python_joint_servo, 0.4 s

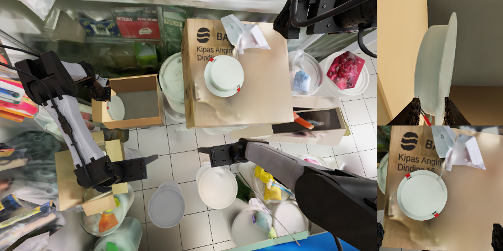R joints -15 75 102 -85 -5 -13, 267 -280 342, 54 -4 -84, -1 -100 4, 94. L joints 17 170 108 -33 -5 20, 396 368 -263, -12 5 -99, -6 -100 -4, 23. Camera 57 -4 568, 14 -10 -98, -15 -99 8
right.servo_j([-0.255, 1.306, 1.788, -1.484, -0.087, -0.230])
right.gripper.move(0.094)
left.servo_j([0.303, 2.973, 1.878, -0.574, -0.091, 0.345])
left.gripper.move(0.023)

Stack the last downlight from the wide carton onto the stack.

left.servo_j([0.302, 3.017, 1.890, -0.589, -0.091, 0.345])
left.gripper.move(0.024)
